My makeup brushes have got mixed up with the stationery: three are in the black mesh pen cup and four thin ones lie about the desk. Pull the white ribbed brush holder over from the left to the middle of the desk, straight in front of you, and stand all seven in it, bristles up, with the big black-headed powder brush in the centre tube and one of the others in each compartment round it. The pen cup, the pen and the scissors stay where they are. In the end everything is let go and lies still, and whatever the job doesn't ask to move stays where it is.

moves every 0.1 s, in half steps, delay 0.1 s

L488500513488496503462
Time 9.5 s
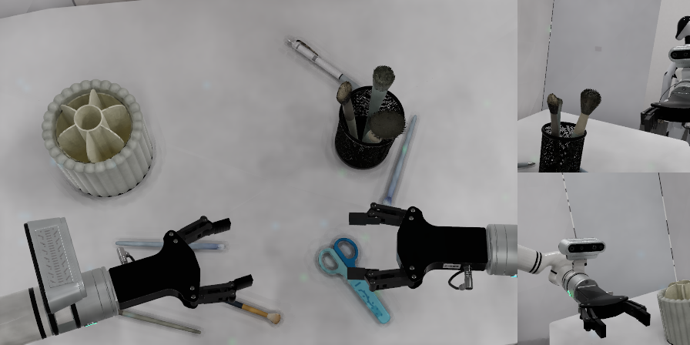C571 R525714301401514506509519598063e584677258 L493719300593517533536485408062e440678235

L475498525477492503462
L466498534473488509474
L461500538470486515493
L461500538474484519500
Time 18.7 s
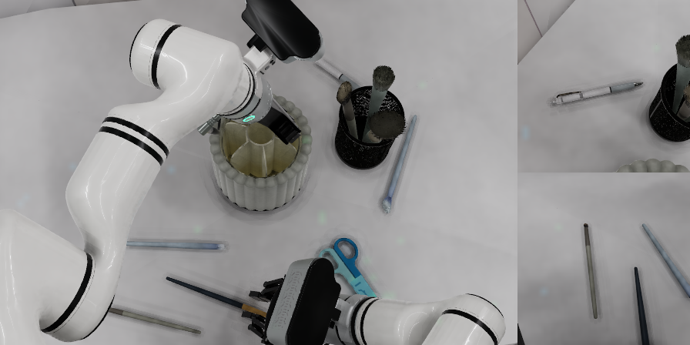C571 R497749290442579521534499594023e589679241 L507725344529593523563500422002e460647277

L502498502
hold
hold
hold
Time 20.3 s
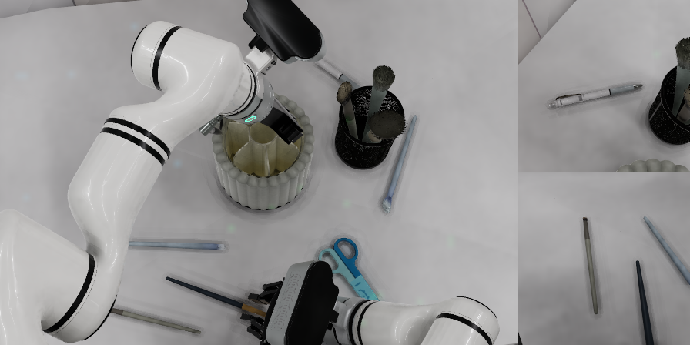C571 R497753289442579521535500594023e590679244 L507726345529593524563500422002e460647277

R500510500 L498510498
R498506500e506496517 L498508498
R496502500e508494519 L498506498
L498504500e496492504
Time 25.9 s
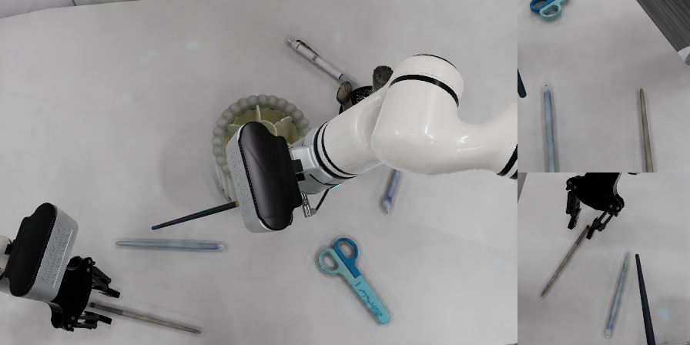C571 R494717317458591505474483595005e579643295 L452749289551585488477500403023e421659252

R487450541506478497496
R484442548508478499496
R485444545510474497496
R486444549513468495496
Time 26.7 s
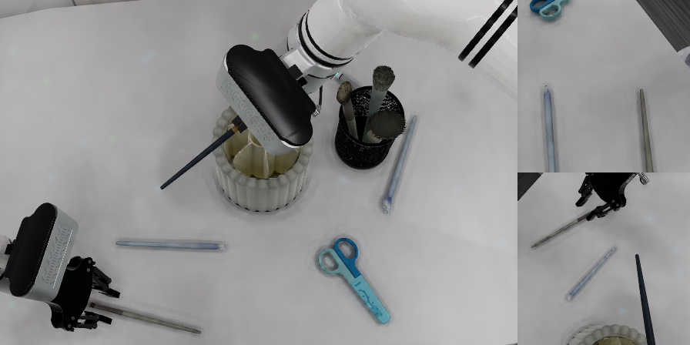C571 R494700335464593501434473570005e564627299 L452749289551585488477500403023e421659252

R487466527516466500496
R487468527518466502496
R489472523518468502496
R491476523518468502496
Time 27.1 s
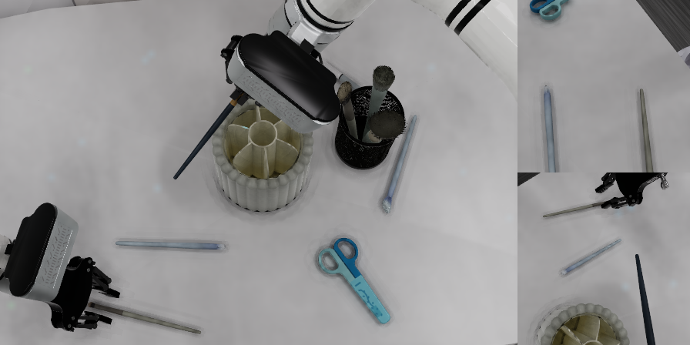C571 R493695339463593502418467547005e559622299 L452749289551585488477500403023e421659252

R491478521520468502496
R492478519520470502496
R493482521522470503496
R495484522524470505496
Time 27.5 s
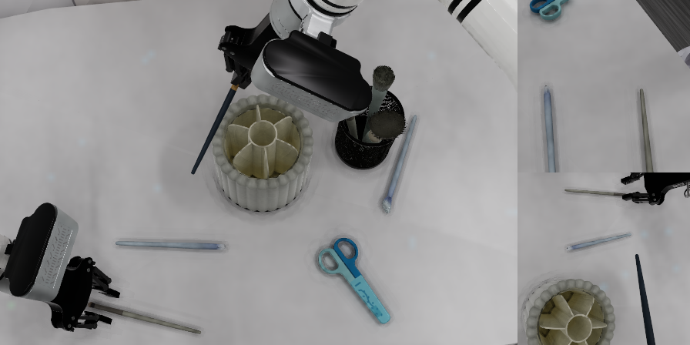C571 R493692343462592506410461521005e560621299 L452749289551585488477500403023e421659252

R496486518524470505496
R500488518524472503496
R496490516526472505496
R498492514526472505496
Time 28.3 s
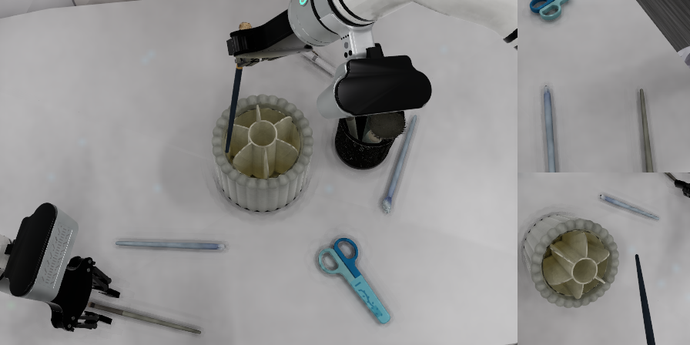C571 R494691347453586519415461466005e574627299 L452749289551585488477500403023e421659252

R499496508530474505496
R501496508530476504496
R501498506530478504496
R499496506532478504496
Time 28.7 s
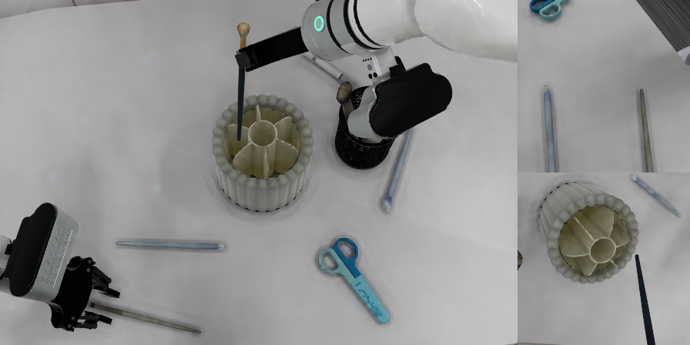C571 R495691348448581526423468445005e581632298 L452749289551585488477500403023e421659252

R499498506532478502496
R499498506532478504496
R498498504534480504496
R500498504534482502496
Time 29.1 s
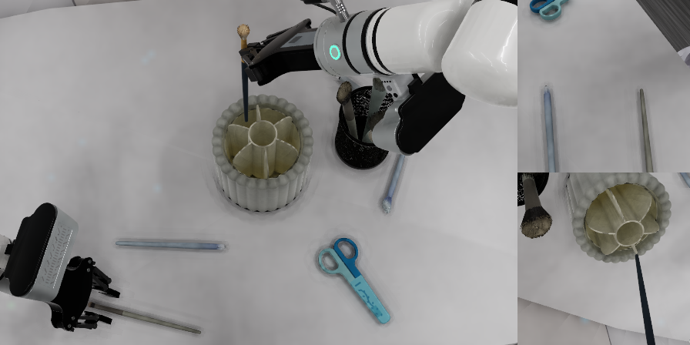C571 R496692349441573536435484426005e590637295 L452749289551585488477500403023e421659252

R496494502520488502496
R496494500504496502496
R490490499
R490490501
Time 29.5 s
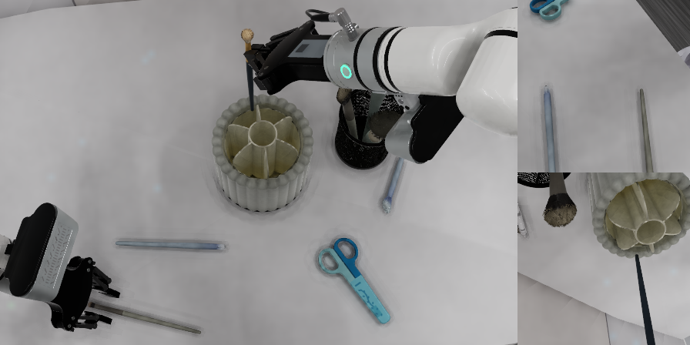C571 R497693349440570538439490421005e593640293 L452749289551585488477500403023e421659252

R490490499e496508498
R490490499e498508498
R494496497
hold
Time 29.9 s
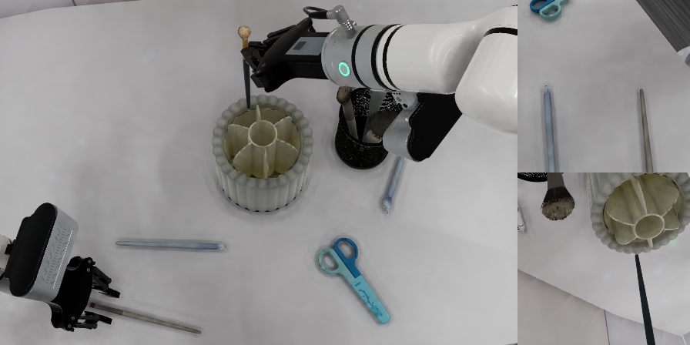C571 R496692349439569538439490421005e593640293 L452749289551585488477500403023e421659252

hold
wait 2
R500528500502500502496 L500510500
R504560500 L500520500
R506560497498502502496 L502518500
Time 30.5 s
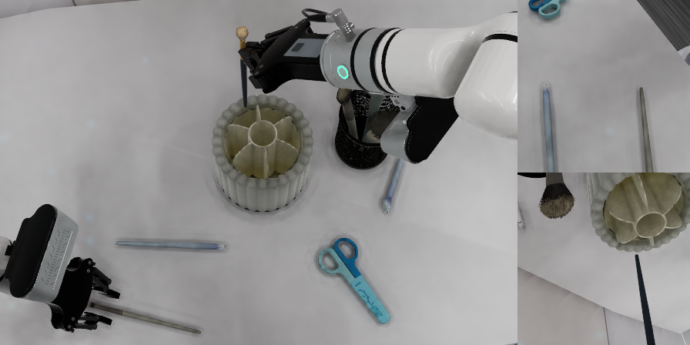C571 R495694349438568539440491421005e593642292 L452751289551585488476500403023e421659253

R502556498 L502516502
R500566498 L500516502
R503560494 L500512502
R499548494 L502506502
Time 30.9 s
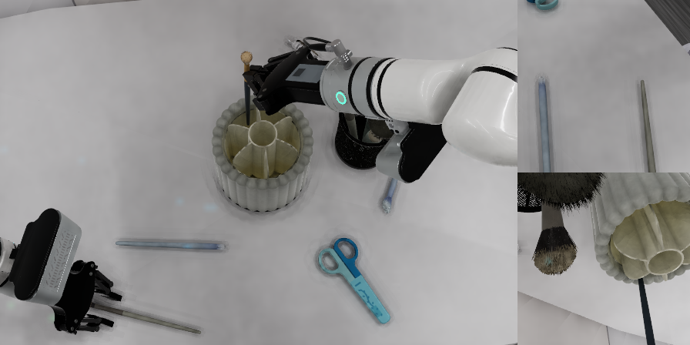C571 R496707349438568539439490421005e592649288 L451754289551585487476500403023e424659255

R499544494 L502504502
R503542492
R500532496
R500528496
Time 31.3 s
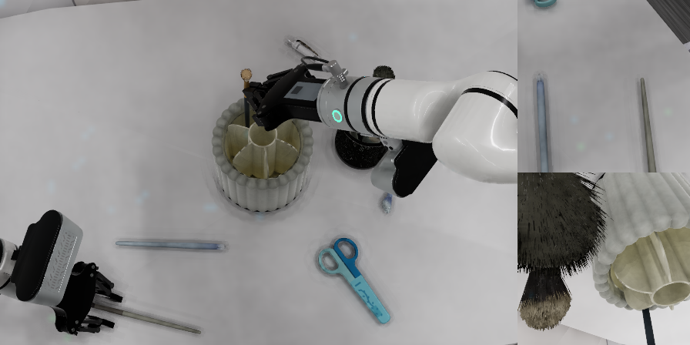C571 R496715348438568539439490421005e591654286 L452755289551585487476500403023e425659256

R500526496 L502500502
R502522498 L502502502
R502516498
R502514496
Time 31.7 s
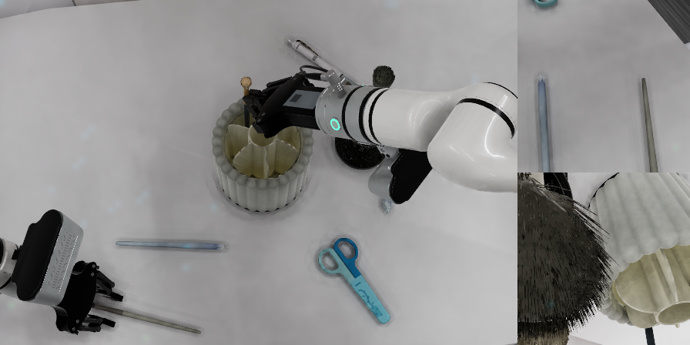C571 R496719347438568539439490421005e591655285 L452755289551585487476500403023e425659256

R500514498e495514491
R502516498
R502516496
R502510498
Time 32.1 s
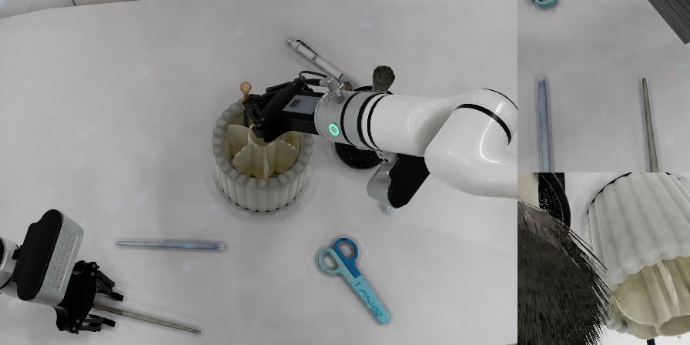C571 R496722347438568539439489421005e590657283 L452755289551585488477500403023e425659256

R502506500
hold
hold
hold
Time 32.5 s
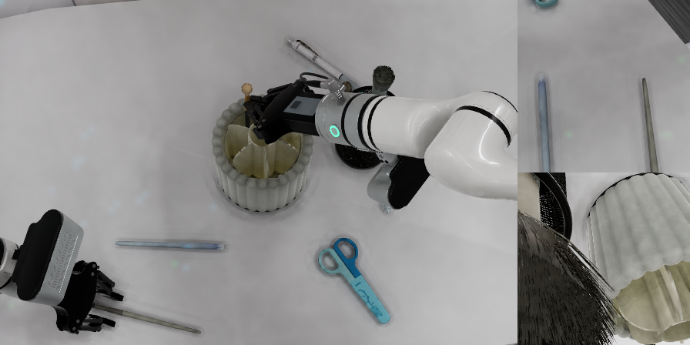C571 R496722347438568539439490421005e590658283 L452755289551585488476500403023e425659256

hold
R500502500500500500514 L500502500500500500477
R500500500500500500514 L500502500500500500477
R511490491504490496511 L500502500500500500489
R520478486511478495500
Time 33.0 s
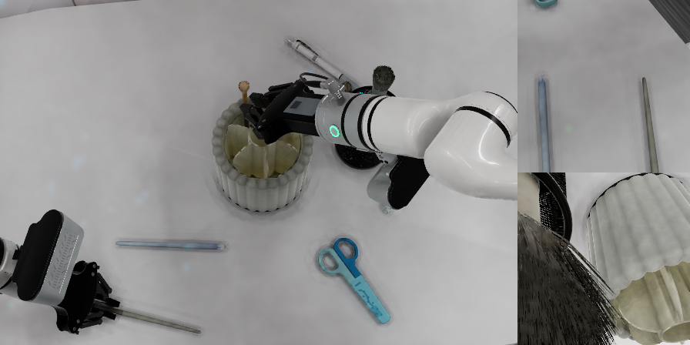C571 R496722346437568538442491419017e591657283 L452756289551585488476500403005e424660255

R525480489513472493500 L500476502510508503500
R523484491515470492500 L502450504520516504500
R519488492515470492500 L496446500525522507496
R515490494517470492500 L497452506527524509496
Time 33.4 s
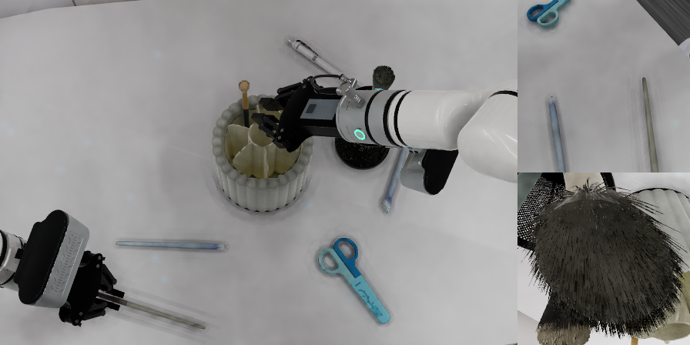C571 R500719343433568531460503409018e596653284 L454748291549587493469510406005e420661248

R515494494517472492500 L506458517527524509496
R513496493517472492500 L510466521527524509496
R513496493517472490500 L513468524529524507496
R511496493517472490500 L513466526529524507496
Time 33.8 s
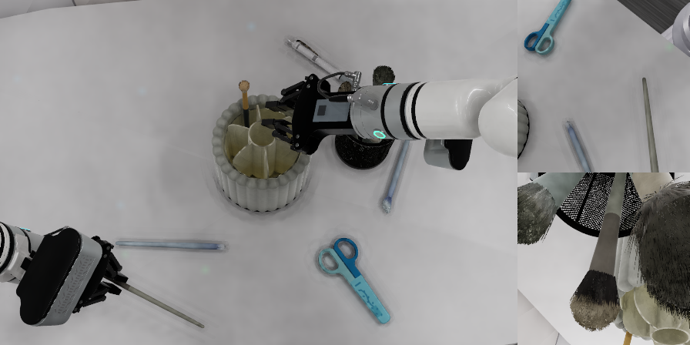C571 R503718341431569524485519403018e598650285 L457738296544590505450529419005e415661241

R511496495519470490500 L511468525529524509496
R511498495519472490500 L513466528529524509496
R511498493520474488500 L515468526529524509496
R509496493521472488500 L515468528529524507496
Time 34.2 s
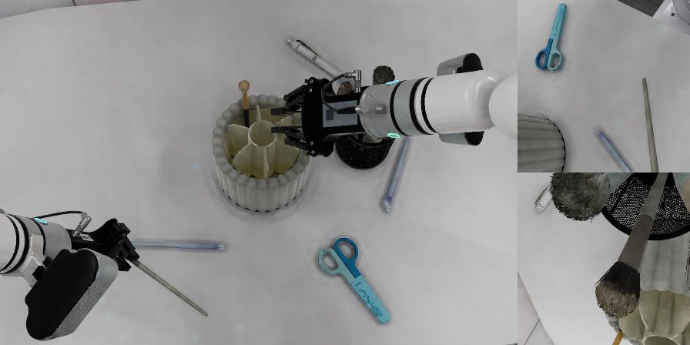C571 R505718340432570520505532405018e598649285 L461731302541590516436540434005e413661238

R509496491523472489500 L515468526529524507496
R511498491521474488500 L515466528529524509496
R513500491524474487500 L515466528527524509496
R515502492526474485500 L515466530529524507496
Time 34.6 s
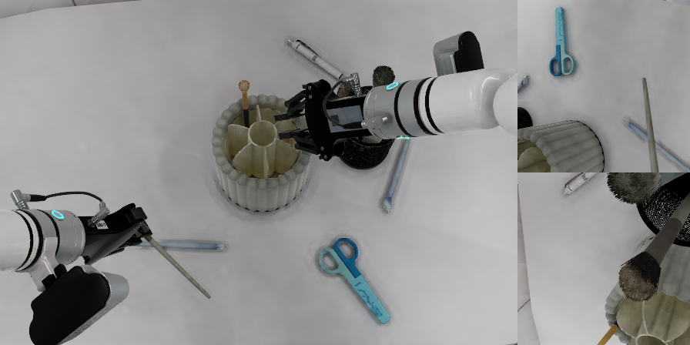C571 R506717338434573519527546415018e600648286 L465723308540587527424549457005e412660237

R515500492526476485500e511498495 L516466532529526507496
R517502492526478485500e511500493 L517468530529524507496
R519504492526478483500 L517466530529524509496
R521508492526478483500 L519466528529524507496
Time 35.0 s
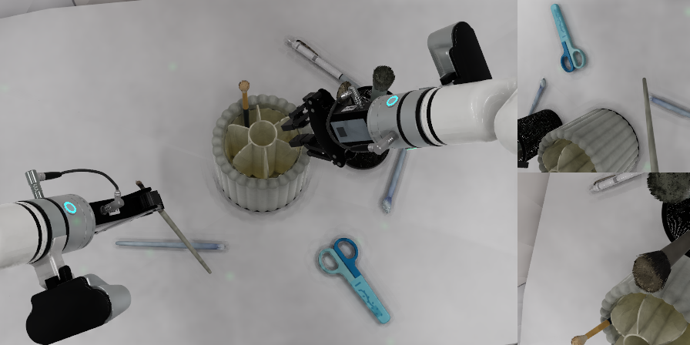C571 R509718336439576521546557432018e602647285 L470715314542582539416551484005e412660237

R523508495528480481500 L519468530529524507496e504506498
R525512493528482481500 L518468532529522507496e506508499
R527516495529482479500 L520468533529522507496
R531520496527484477500 L520468533529524507496
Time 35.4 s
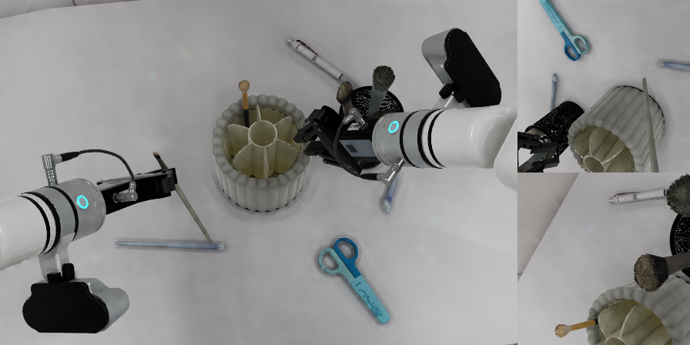C571 R514721334447579530565561454018e605646284 L475707321546574549412546514005e412660236

R533522494525486475500 L520468533527524507496
R537526494525490473500 L522470533528524505496
R539534495524492471500 L524470533530524505496
R541538495522494468500 L524472533527522507496
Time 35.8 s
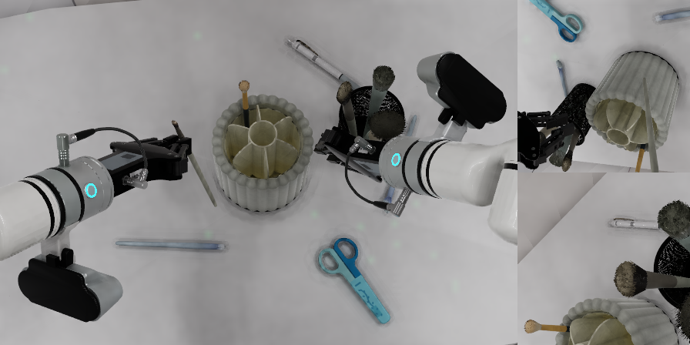C571 R522726333460582540580553471018e604649282 L479700328553565555415535539005e412660238

R543540495518498468500 L526472533527524507496
R543544493516502466500 L526472535530524505496
R545546495510504465500 L525478531524520505496
R541548495506506464500 L523482527520518504496
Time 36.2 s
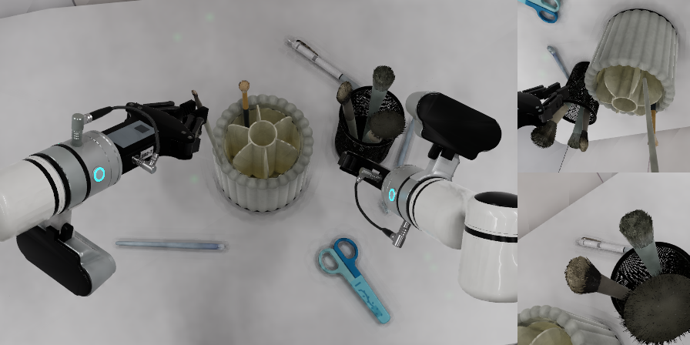C571 R531734332479585549590537475018e600654281 L484695334558557558421522558005e413660240

R522524501505504478500 L512490516512510501496
R514522498500504484500 L507496509506506501496
R528526503501506478500 L507496509506506501496
R526528499499506478500e455496521 L507494511506506501496
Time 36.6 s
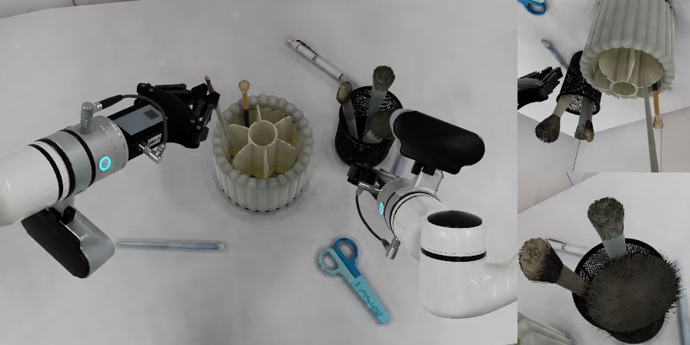C571 R538741332496586551594521472018e592657282 L487693337562553558426515566005e414659242

R510516499499504488500e469488521 L505496507
R509510505499502490500 L502498504
R514514502497504490500 L500500502502500500496
R512512499497504490500 L500500504
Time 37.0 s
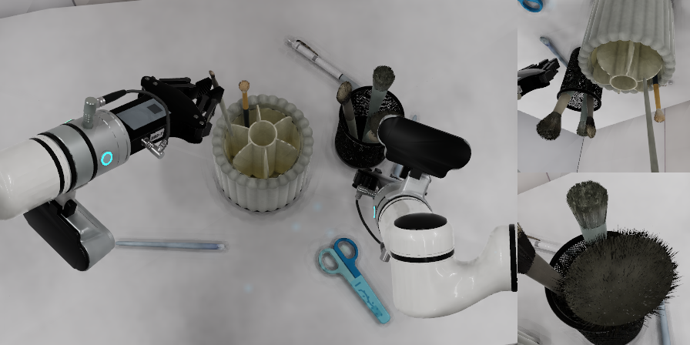C571 R541746331507587550594511469018e585657285 L488692339563551558428513568005e414659243

R508510499497502492500
R508508501499502492500e479492512 L500502502502502500496
R508508501499502492500e480490512
R506506503499502494500
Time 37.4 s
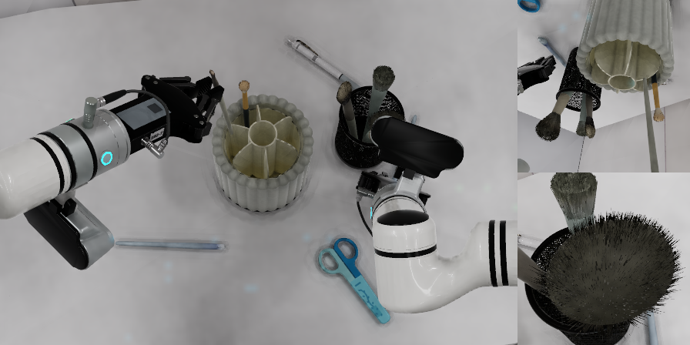C571 R544748331514587548594503466018e581657286 L488692339564551558428513568005e414660243

R506506503499502494500 L500498502
R506506501
hold
hold
